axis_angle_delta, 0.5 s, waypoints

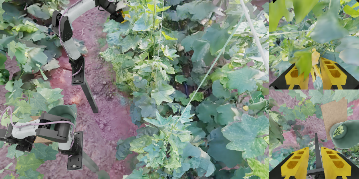R -225 -226 800, -9 1 -100, 26 96 -1, 29. L 332 435 999, 71 -13 -69, -16 -99 1, 23. Camera 324 -575 2046, 2 45 -89, 100 -8 -2

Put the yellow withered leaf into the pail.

right position: 0.2 0.0 -0.4; rotation: -0.12 -0.98 0.16 0.8; gripper: 3.0
left position: -4.1 0.4 3.0; rotation: 0.02 -0.76 -0.65 0.7; gripper: 1.7
